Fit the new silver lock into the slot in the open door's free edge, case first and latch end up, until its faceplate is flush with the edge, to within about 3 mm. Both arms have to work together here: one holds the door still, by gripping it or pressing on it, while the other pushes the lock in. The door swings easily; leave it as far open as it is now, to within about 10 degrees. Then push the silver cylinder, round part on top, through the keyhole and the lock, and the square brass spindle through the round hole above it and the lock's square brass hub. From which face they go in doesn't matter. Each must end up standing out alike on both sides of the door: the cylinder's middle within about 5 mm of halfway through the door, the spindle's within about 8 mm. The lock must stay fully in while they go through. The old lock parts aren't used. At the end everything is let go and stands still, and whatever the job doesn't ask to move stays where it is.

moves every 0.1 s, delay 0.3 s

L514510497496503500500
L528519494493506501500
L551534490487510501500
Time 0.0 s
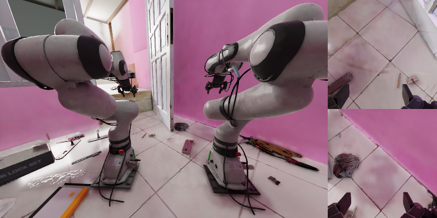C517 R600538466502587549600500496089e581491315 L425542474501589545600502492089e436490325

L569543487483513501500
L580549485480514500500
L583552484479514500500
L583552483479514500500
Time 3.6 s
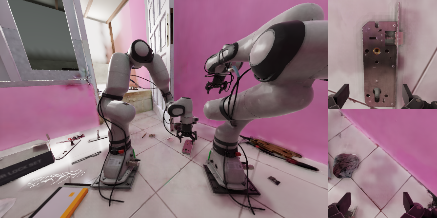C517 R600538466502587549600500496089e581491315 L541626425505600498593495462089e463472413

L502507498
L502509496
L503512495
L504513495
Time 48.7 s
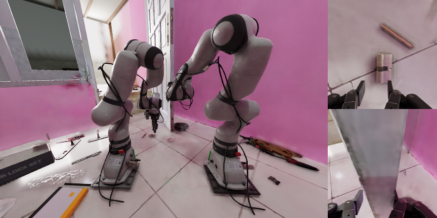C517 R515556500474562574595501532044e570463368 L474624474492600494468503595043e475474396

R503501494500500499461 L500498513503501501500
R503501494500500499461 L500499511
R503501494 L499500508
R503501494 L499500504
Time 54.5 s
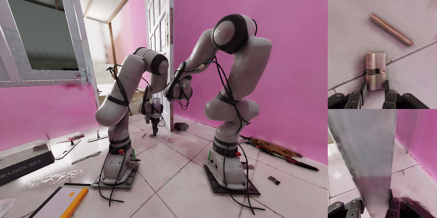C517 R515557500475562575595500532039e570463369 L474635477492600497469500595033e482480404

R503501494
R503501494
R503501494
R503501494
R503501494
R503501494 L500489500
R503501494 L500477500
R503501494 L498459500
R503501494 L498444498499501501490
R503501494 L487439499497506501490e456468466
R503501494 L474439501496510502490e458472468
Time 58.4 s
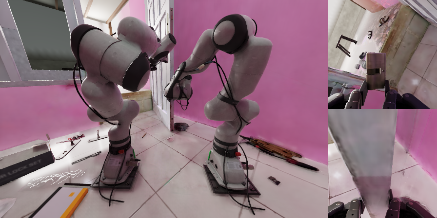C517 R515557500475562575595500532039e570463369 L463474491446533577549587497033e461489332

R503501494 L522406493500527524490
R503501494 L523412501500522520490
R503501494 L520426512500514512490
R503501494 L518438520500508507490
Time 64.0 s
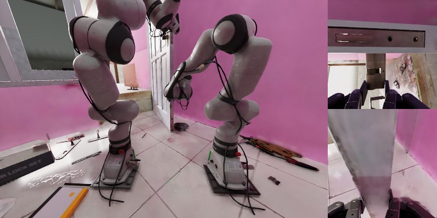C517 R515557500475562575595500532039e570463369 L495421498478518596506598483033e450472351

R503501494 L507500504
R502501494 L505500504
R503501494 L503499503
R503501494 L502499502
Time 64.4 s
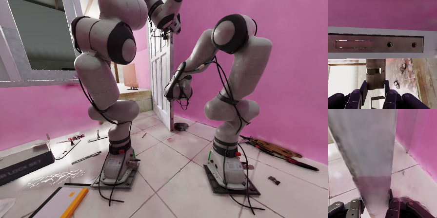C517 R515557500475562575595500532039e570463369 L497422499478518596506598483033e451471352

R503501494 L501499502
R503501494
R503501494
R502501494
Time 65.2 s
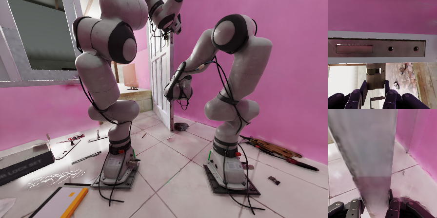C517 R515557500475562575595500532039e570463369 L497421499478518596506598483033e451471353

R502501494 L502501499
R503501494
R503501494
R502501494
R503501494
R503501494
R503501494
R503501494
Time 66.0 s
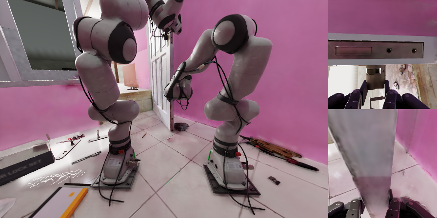C517 R515557500475562575595500532039e570463369 L498422499478518596506598483033e451471353

R503501494
R502501494 L500500500
R502501494 L501500501
R503501494 L502500501
R503501494 L503500501
R503501494 L503500501
R503501494 L504500502
R502501494 L503500502
R502501494 L503500502
R503501494 L502499502
R503501494 L502499502
R502501494 L501499501
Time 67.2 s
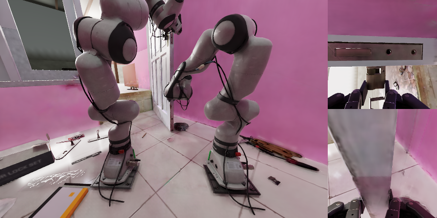C517 R515557500475562575595500532039e570463369 L499422499478518596506598483033e451471353

R502501494
R503501494
R503501494
R503501494 L502500501
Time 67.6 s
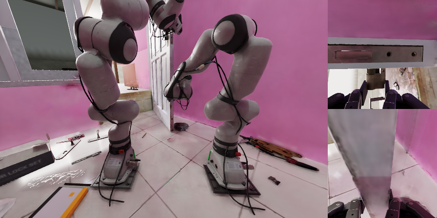C517 R515557500475562575595500532039e570463369 L499422500478518596506598483033e452471354

R502501494 L503500502
R502501494 L507500504
R503501494 L509500505
R503501494 L508500504
R502501494 L508500504
R503501494 L508500504
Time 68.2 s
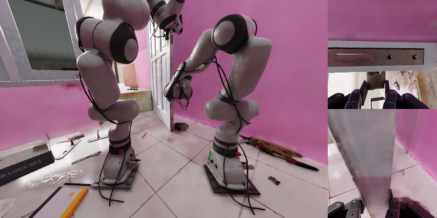C517 R515557500475562575595500532039e570463369 L501422500478518596506598483033e452471354

R503501494 L508500504
R502501494 L506500504
R502501494 L506500504
R503501494 L507500504
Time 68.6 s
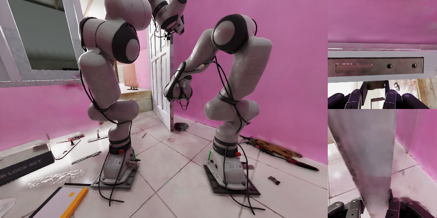C517 R515557500475562575595500532039e570463369 L503422501478518596506598483033e453470356

R502501494 L506500504
R502501494 L506500504
R503501494 L504500503
R502501494 L502500503
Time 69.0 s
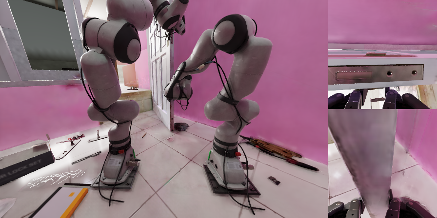C517 R515557500475562575595500532039e570463369 L505421502478518596506598483033e454470358

R502501494 L502500503
R502501494 L502500503
R502501494 L502500503
R502501494 L502500503
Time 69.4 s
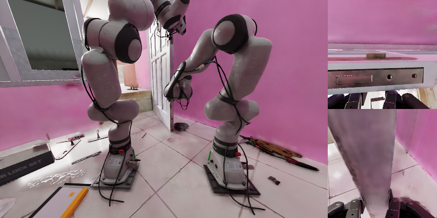C517 R515557500475562575595500532039e570463369 L506421502477518596506598483033e455470358

R502501494 L502500503
R502501494 L502500503
R502501494 L501500503501501500527
R502501494 L501500503501501500527
R502501494 L501500503501501500527
R502501494 L502501502500502500520
R502501494 L502502500500502500512
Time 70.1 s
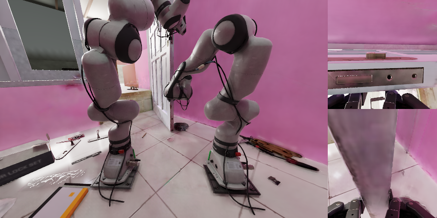C517 R515557500475562575595500532039e570463369 L506421502477518596506598483039e455470359

R502501494 L503503499
R502501494 L503502498
R502501494 L502503498
R501501494 L502503498
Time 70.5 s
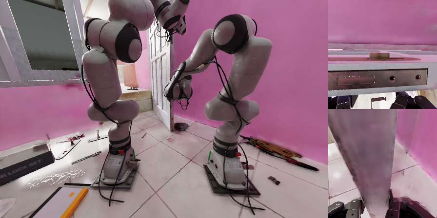C517 R515556500475562575595500532039e570463369 L506421503477517596506598484060e455469359

R501501494 L502503498
R501501494 L501503498
R500501494 L501503498
R500501494 L501503498
R500501494 L491503493
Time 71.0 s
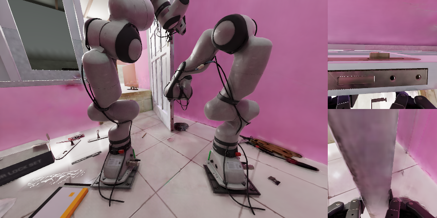C517 R516556500475562575595499532039e570463369 L506421504478517596506599484060e454469359

R500501494 L481503488499499500500
R500501494 L466506481498500501500
R500501494 L452508475497500502500
R500501494 L448531474493510503493
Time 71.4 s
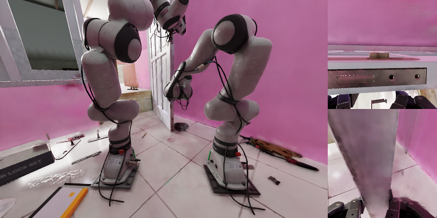C517 R516556500475562575595499532039e570463369 L506421503480517596507598484060e453470357

R500501494 L449554475489520504493
R500501494 L451578477485530505487
R500501494 L453593478482536506492
R500501494 L456600478481539506486
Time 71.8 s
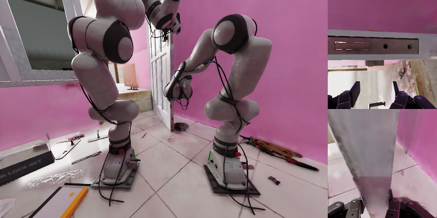C517 R516556500475562575595499532039e570463369 L495426497489522597503598479053e441472349

R500501494 L461601476482541506493
R500501494 L466600474483542507487
R500501494 L470597473483542507493
R500501494 L473595473484541508485
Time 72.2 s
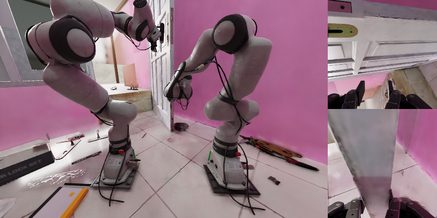C517 R516556500475562575595499532039e570463369 L481452494523540589488591461037e413478344

R500501494 L474594472484541510490
R500501494 L476592474482540511492
R500501494 L477590476479538512500e451529541
R500501494 L479588480479536513500
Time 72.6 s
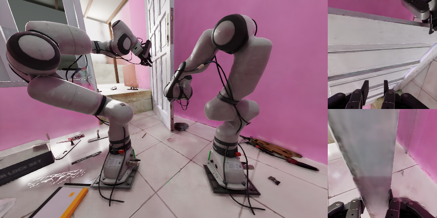C517 R516556500475562575595499532039e570463369 L472483490551557564465582455024e386488350

R500501494 L480586484480535515500
R500501494 L480584490481534517500
R500501494 L478584497482533519500
R500501494 L476586503482531522500
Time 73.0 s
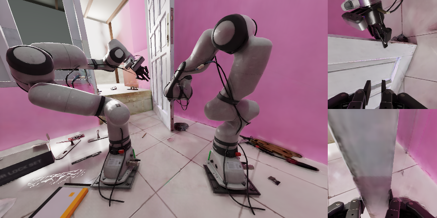C517 R516556500475562575595499532039e570463369 L467514484561574528440567456022e372495362

R500501494 L474588508482531524500
R500501494 L473589510483531525500
R500501494 L471589512483531526500
R500501494 L469588513483531526500
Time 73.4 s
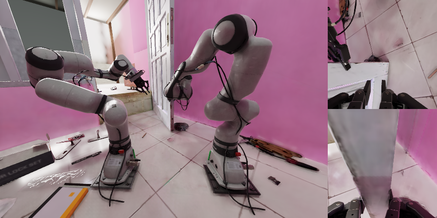C517 R516556500475562575595499532039e570463369 L465542480554584493419550469022e371492380

R500501494 L467587514483531527500
R500501494 L465585515484532527500e551496598
R500501494 L464583516484532527500e545517601
R500501494 L467579517485530524500
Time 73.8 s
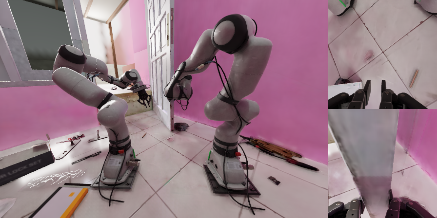C517 R516556500475562575595499532039e570463369 L462573479531587462405530490022e380486405

R500501494 L471578517485527521500
R500501494 L475567516489518514500e511559569
R500501494 L479558515492511509500e496562552
R500501494 L482543515494504505500
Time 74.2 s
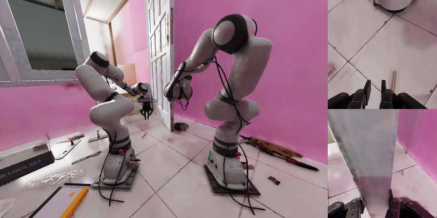C517 R516556500475562575595499532039e570463369 L457601479495584445402507519022e392490431

R500501494 L483534515496499503500
R500501494 L484523516498497503500
R500501494 L486514516499497504500e487531511
R500501494 L487505516501498505500e490523507
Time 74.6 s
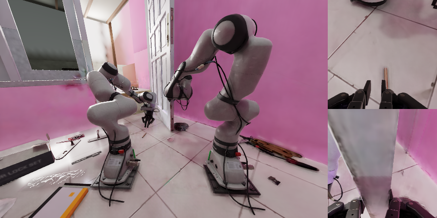C517 R516556500475562575595499532039e570463369 L455618479484579441405504531022e395501444

R500501494 L487499516501498505500
R500501494 L488495515501498505500
R500501494 L487493515501498505500
R500501494 L486492515501498505500
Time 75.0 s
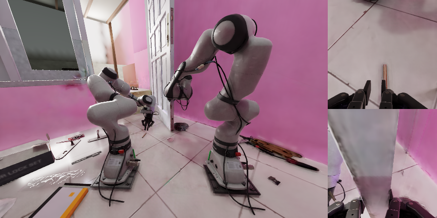C517 R516556500475562575595499532039e570463369 L455624479485579440405505530022e392508447

R500501494 L486493515501498505500
R500501494 L488494512500498504500
R500501494 L492496507
R500501494 L496499501
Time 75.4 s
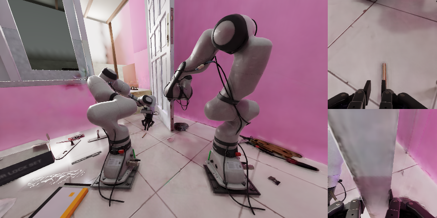C517 R516556500475562575595499532039e570463369 L453623481484579441404502529022e392509447

R500501494
R500501494 L500501497
R500501494
R500501494
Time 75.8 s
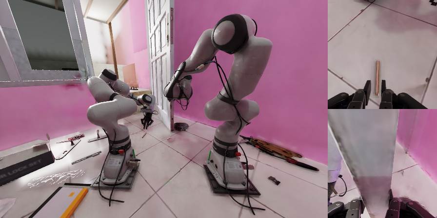C517 R516556500475562575595499532039e570463369 L451622483483578440404500528022e391510448

R500501494
R500501494
R500501494
R500501494
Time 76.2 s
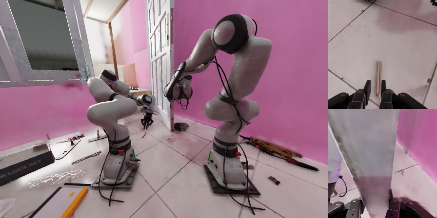C517 R516556500475562575595499532039e570463369 L452622483483578440404501528022e391511448

R500501494
R500501494
R500501494
R500501494 L499503499
R500501494 L499507499
R500501494 L499509500
R500501494 L500513500
R500501494 L501516500e494515503
R500501494 L502517501e494517504
R500501494 L504519500
R500501494 L504519500
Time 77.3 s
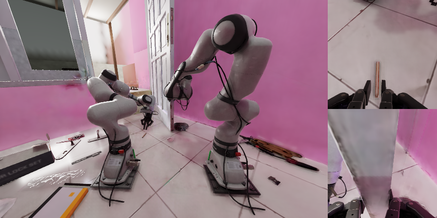C517 R516556500475562575595499532039e570463369 L451623483482578440404500529022e390512448

R500501494 L503517500
R500501494 L503516502
R500501494 L503516503e496516504
R500501494 L503516504e496517504
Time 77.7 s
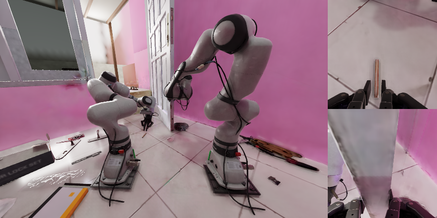C517 R516556500475562575595499532039e570463369 L451627482481578440405500530022e389515449

R500501494 L504515504
R500501494 L504513504500497499500
R500501494 L504512504500497499500
R500501494 L503511504
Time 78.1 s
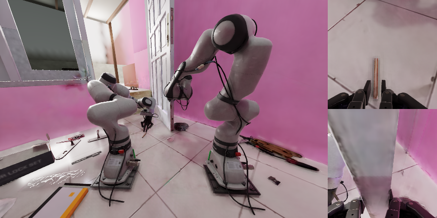C517 R516556500475562575595499532039e570463369 L451630482481578441405499530022e389517449

R500501494 L503511505
R500501494 L503510505
R500501494 L503509505e499511503
R500501494 L503508505e499510503
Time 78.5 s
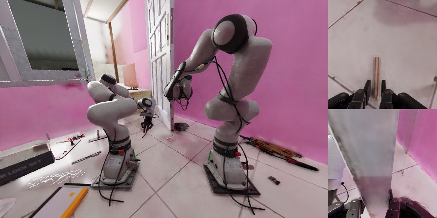C517 R516556500475562575595499532039e570463369 L451631481481578441404500529022e388519450

R500501494 L503508504
R500501494 L503506503
R500501494 L502505502
R500501494 L502503502
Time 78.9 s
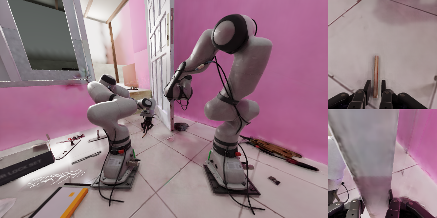C517 R516556500475562575595499532039e570463369 L451632482482579441404500529022e388520450

R500501494
R500501494
R500501494
R500501494
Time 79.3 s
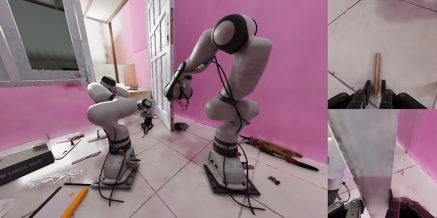C517 R516556500475562575595499532039e570463369 L452634482484578440404501527022e387522450

R500501494 L500498500
R500501494 L500498500500500500500
R500501494 L499498500
R500501494 L499498500
R500501494 L499498500
R500501494 L499498500
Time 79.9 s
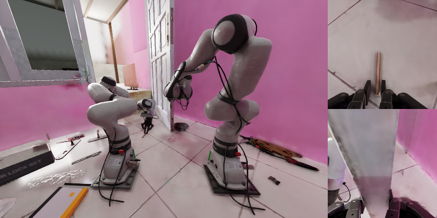C517 R516556500475562575595499532039e570463369 L452634483484579440404501527022e387522450

R500501494 L499498499
R500501494 L499498499
R500501494 L499498499
R500501494 L499498499
R500501494 L500498499
R500501494 L500499498
R500501494 L500499498
R500501494 L501499498
R500501494 L501499498
R500501494 L501499498
R500501494
R500501494
R500501494
R500501494
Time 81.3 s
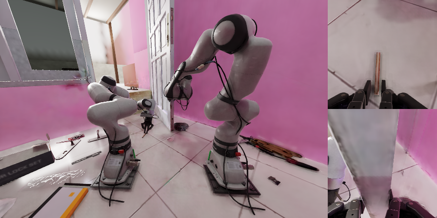C517 R516556500475562575595499532039e570463369 L452633483484578440404501527022e387522450

R500501494 L499500499500500500491
R500501494 L499500499500500500491
R500501494 L499500499500500500493
R500501494
R500501494
R500501494
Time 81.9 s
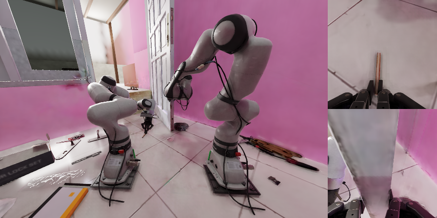C517 R516556500475562575595499532039e570463369 L452633483484578440404501527013e387522450

R500501494
R500501494
R500501494
R500501494
R500501494 L501501500500500499491
R500501494 L501501500500500499491
R500501494 L501501501500500499493
R500501494
R500501494
R500501494
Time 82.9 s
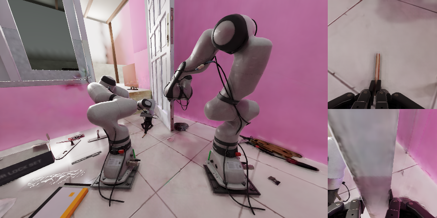C517 R516556500475562575595499532039e570463369 L451633482484578440404501527007e387522450

R500501494
R500501494
R500501494
R500501494
R500501494 L501501501500500500490
R500501494
R500501494
R500501494
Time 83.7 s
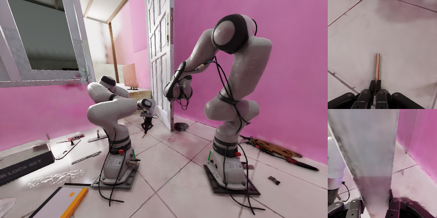C517 R516556500475562575595499532039e570463369 L452633482484578440404501527007e387522450

R500501494
R500501494
R500501494
R500501494
R500501494
R500501494 L501489501
R500501494 L501478500
R500501494 L501458501
R500501494 L498441500501500501493
R500501494 L497423500505497500493e484464471
R500501494 L497413498509494500493e478458460
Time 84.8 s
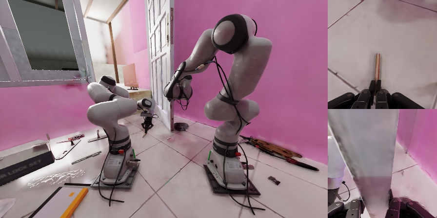C517 R516556500475562575595499532039e570463369 L454631483487579440403503526007e386520449

R500501494 L499405495514489498493
R500501494 L500404492516485498493
R500501494 L502405490518483497493
R500501494 L505409491519482497493
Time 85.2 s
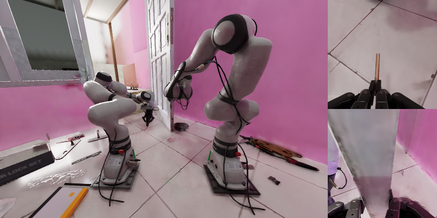C517 R516556500475562575595499532039e570463369 L458608487495584446403508521007e382513441

R500501494 L508412491520481497493
R500501494 L511414492519481496493
R500501494 L512415493519481495493
R500501494 L513416494519481494493
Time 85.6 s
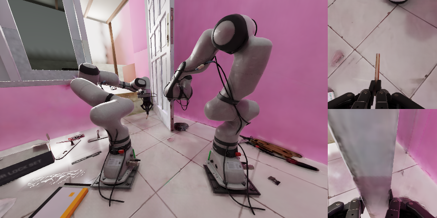C517 R516556500475562575595499532039e570463369 L460577488510593464401513506007e374502425

R500501494 L513416494519480493493
R500501494 L513415494519480491493
R500501494 L513414493519480489493
R500501494 L512414492519481487493
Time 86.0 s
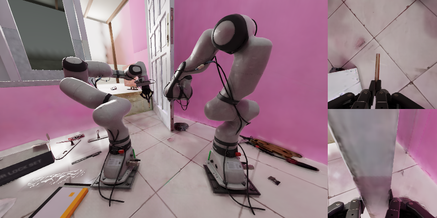C517 R516556500475562575595499532039e570463369 L465549490522597487403522492007e370497410

R500501494 L511414491518479485493
R500501494 L510415490517478484493e491504460
R500501494 L510415490516477482493e493503460
R500501494 L509415490517478482493
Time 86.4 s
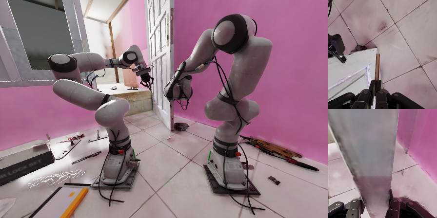C517 R516556500475562575595499532039e570463369 L470521491535593513409537481007e368496399

R500501494 L509416490517478481493
R500501494 L509416490518478480493
R500501494 L507416492518478479493
R500501494 L506416493519477479493
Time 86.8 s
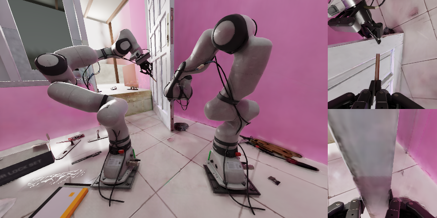C517 R516556500475562575595499532039e570463369 L474491490548579539425560473007e367496389

R500501494 L505417493519477478493e511491459
R500501494 L505417493520477477493e517486457
R500501494 L506418495520476477493
R500501494 L507419496519476477493
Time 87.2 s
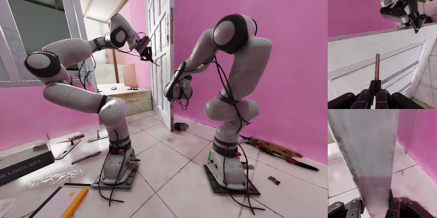C517 R516556500475562575595499532039e570463369 L477462489556555563449582474007e368495380

R500501494 L510420497518476478493
R500501494 L512419499518476478493
R500501494 L515422507515478481493
R500501494 L519425514513481484493
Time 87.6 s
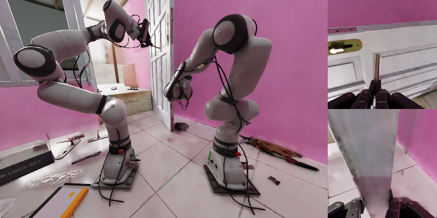C517 R516556500475562575595499532039e570463369 L477433486552523582479597486007e375490369

R500501494 L522439522508486490493
R500501494 L524450527504491494493e553462510
R500501494 L523463527502494498493e542469516
R500501494 L520472525500496499493
